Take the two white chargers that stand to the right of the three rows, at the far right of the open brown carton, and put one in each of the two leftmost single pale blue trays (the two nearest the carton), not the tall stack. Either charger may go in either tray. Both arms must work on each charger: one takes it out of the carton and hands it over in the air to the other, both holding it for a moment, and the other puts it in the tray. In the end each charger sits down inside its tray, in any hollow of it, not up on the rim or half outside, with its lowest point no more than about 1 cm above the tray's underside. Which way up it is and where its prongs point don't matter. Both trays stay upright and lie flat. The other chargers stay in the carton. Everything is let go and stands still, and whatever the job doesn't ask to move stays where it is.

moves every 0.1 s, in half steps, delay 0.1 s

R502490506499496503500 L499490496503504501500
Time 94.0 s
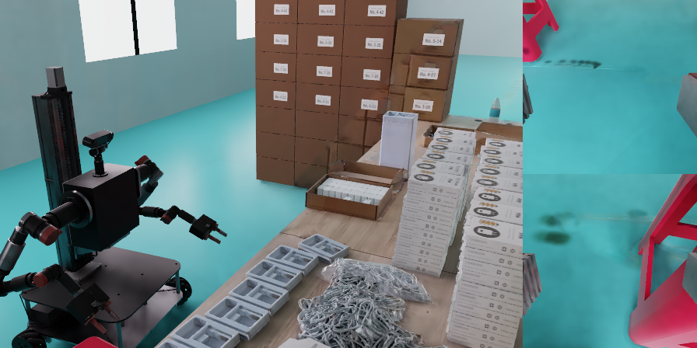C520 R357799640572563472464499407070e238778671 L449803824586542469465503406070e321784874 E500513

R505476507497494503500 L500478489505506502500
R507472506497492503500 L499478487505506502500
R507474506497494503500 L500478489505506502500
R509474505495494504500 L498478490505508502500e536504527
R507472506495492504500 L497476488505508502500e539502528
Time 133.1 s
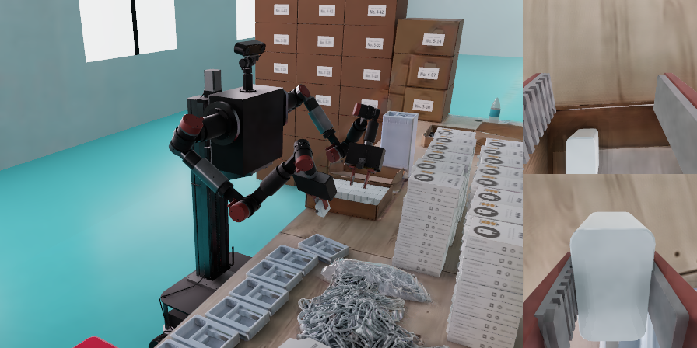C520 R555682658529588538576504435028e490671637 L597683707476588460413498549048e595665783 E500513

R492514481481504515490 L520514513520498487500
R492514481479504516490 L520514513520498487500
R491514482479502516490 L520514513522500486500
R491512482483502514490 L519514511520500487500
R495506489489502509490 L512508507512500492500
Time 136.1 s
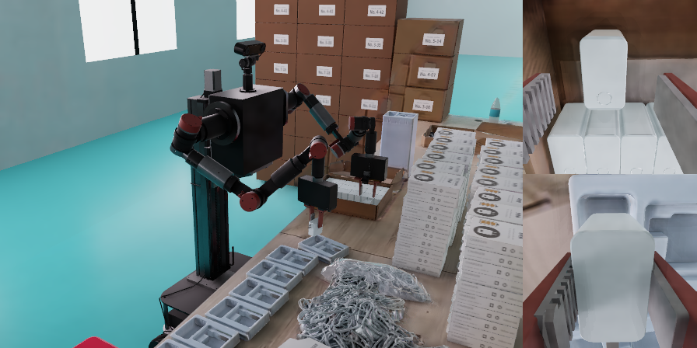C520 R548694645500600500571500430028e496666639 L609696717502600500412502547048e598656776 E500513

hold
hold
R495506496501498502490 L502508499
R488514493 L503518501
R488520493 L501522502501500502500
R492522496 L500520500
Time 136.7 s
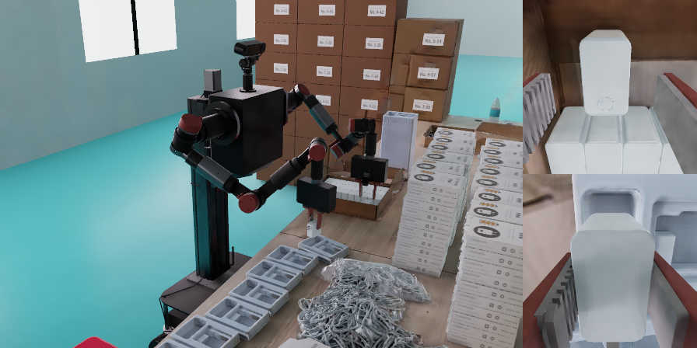C520 R547696644500600501572501431028e495667639 L609698717502600500412501547048e598657777 E500513

R495522496 L500520500
R498524497 L500522500
R500524500 L501522502
R498524501 L500520500
R500522500 L500518500
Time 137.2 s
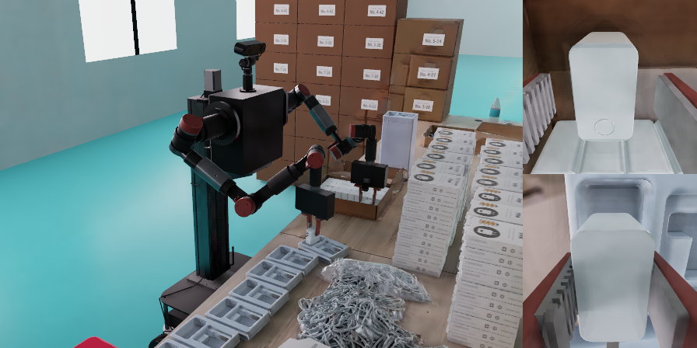C520 R546702644500600501572501431028e491671639 L609704717501600500412501547048e597659778 E500513

R500520500 L500514500
R500512500 L500508500
R499506498e501504512 L500504500
Re501502512 L500504500
R499504503
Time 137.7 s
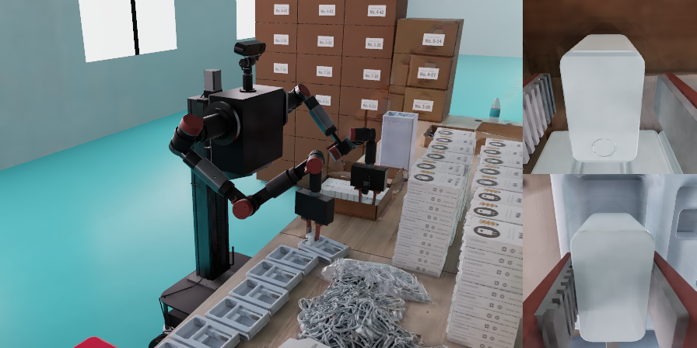C520 R546706643499600500572501430028e490673640 L609707717501600500412501547048e597660779 E500513

R501502502498498501522 L500500500500500500460
R500500500498498501522 L500500500500500500460
R500498500500500500517 L500500500500500500462
R500498500500500500505 L500500500500500500472
L500500500500500500472
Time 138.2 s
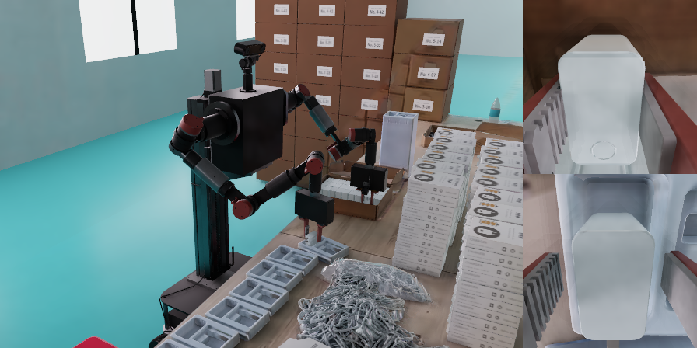C520 R546707644499600500572501431049e490673641 L609707717501600500412501547028e597660779 E500513

L501500502500500500472
hold
R500490500 L500488500
R500480500 L500476500
R500476500 L500474500
R500476500 L500474500
R502476499 L500474500
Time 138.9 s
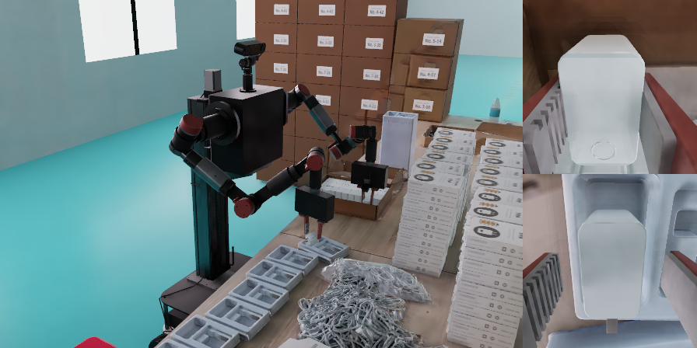C520 R546703643499600500573501431049e491671640 L610704717501600501412501547028e598659778 E500513

R502476499 L500472500
R501476502503500498500 L500472500
R502478503 L500474500
R505478504505500497500 L500472500
R507478507507500493500 L500472500
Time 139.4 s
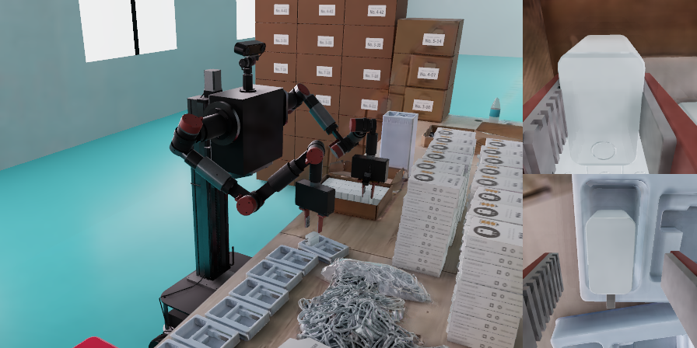C520 R546697644500600502573501431049e493669640 L610696717501600501412501547028e599656777 E500513

R508478509511498491500 L499472498
R508480509511498491500 L499474498
R509482511512500490500e501502512 L498474497497500502490
R510482512515498490500e499502513 L497474495495500503490
R513484516517498489500 L494474492493500504490
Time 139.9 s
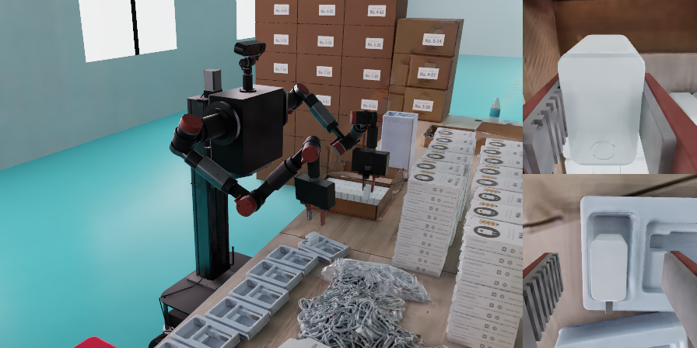C520 R549691646509599512573502432049e494668640 L609689717500600499412501547028e599653775 E500513

R514486514517498486500 L493474490490500507490
R513486516517498486500 L490478488487500509490
R512484514516498487500 L487480487485500510490
R512484514516498487500 L485484484483502511490
R514484514516500487500 L485486481480502513490
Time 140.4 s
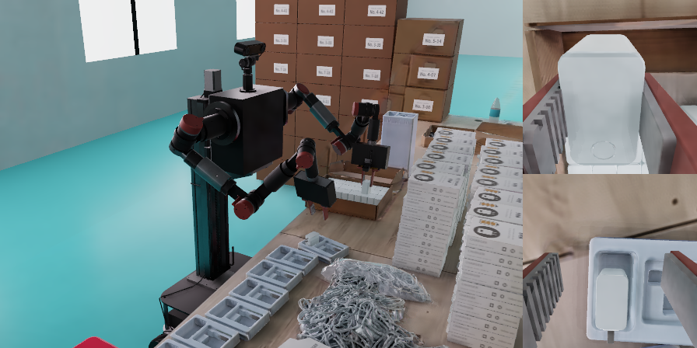C520 R552687650521594528575503434049e493670642 L607683713493599488412500547028e600652775 E500513

R514486514516498487500 L485488481480500513490
R512484514517498486500 L483490482479500512490
R512484514517498486500 L483490482479500512490
R513486516516498487500 L483490482480500513490
R513484516516498487500 L483488482478502514490
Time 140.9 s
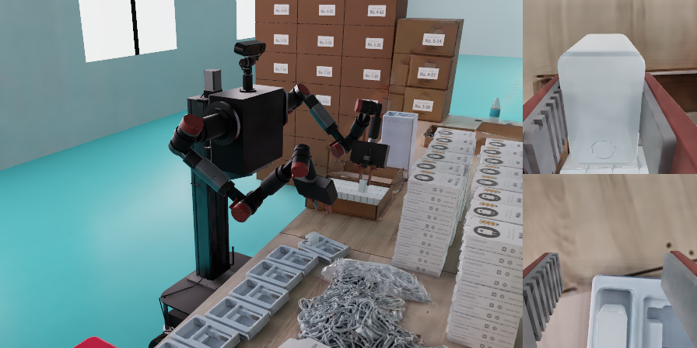C520 R556683654532585543576504435049e491671644 L602680708482593469412499548028e598658779 E500513

R512484514517498486500 L483488482478502514490
R513484513517498486500 L482490481480500513490
R513484516516498487500 L482488481480500513490
R513484516516498487500 L483488482480502513490
R512484514517498486500 L483490482477502513490
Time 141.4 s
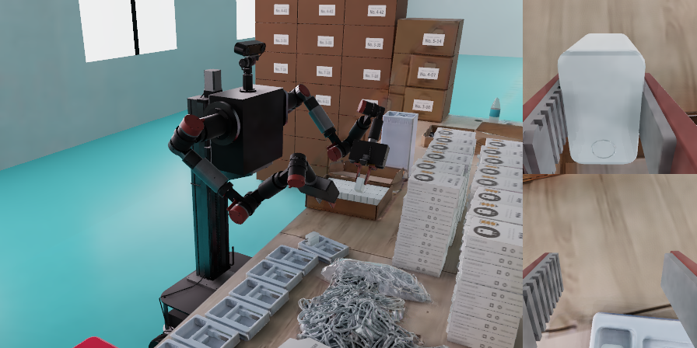C520 R559678658541572555578504437049e490673647 L598677703470582451413498549028e595664782 E500513

R512484514517498486500 L482490481477500513490
R512484514517498489500 L482488481480500513490
R513484513517500489500 L483488482480502513490e484520513
R514484514517498486500 L483488482480502513490
R513484516517498486500 L483488482478500514490
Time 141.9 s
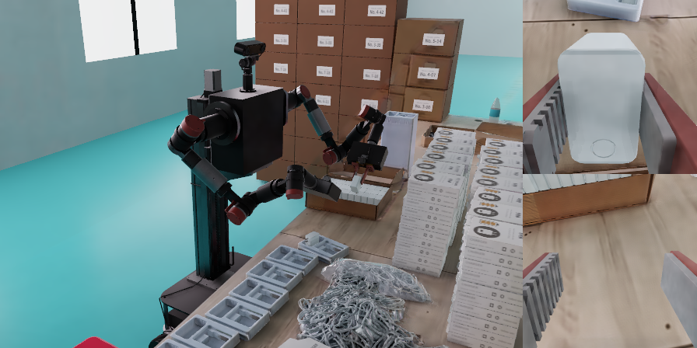C520 R563674662548557567579504439049e488675650 L593674697460566436414498551028e589671785 E500513

R512484514516498487500 L483488482478500514490
R512484514516498487500 L481488482480502513490
R512484514517498486500 L482488483480502513490
R512484514517498486500 L483486482478500514490
R512484514516500487500 L485486484480500513490
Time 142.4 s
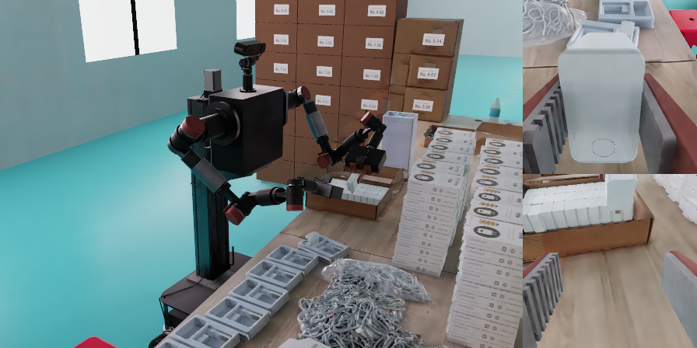C520 R566670665553539575581503441049e487676654 L589671692453546425415498553028e583677786 E500513

R507490507510500493500 L491492489488500508490
R508490509510498493500 L491490489488500508490
R510484512514498488500 L486484486482502512490
R512482514516498487500 L486482486478502514490
R512484514517498486500 L486482486478500514490
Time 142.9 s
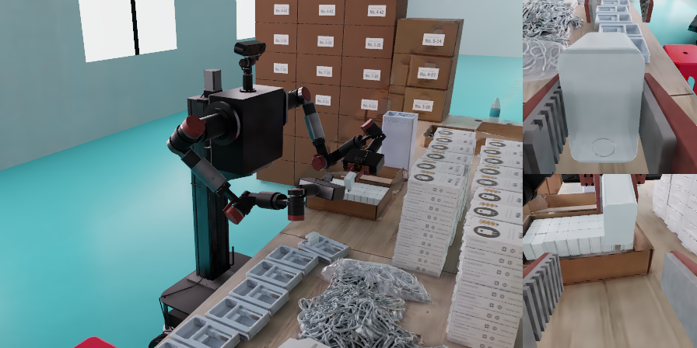C520 R569666668555524580582502443049e487677657 L585668688448529420416498554028e576681785 E500513

R512484514517498486500 L485482484480500513490
R512484514516498487500 L485482484480502513490
R512482514516498487500 L486480483478502514490
R512482514518498488500 L487480484478500514490
R507490507510500493500 L492488491488500508490
